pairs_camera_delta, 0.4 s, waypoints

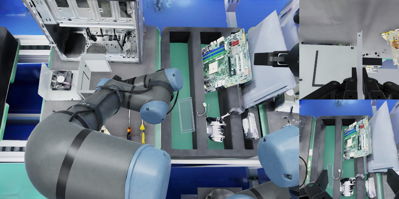R 310 -99 619, -1 -15 99, 100 0 1, 88. L -181 -13 954, -85 17 50, 1 95 -31, 9. Camera 985, 0 -34 -94

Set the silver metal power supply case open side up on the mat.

L: position x=+32 y=+6 z=-25 rotation rx=+24.6 ry=+10.7 rz=-26.8 grip=-8
